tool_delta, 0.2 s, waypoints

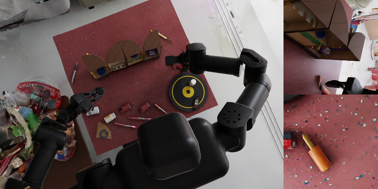R 246 1330 352, 0 100 0, -12 0 99, 40. L -197 1094 168, 64 47 61, 69 0 -72, 0. Camera 1349, 0 99 13, 100 0 0

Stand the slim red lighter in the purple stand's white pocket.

R498499509500500501461 L500500500500500500500
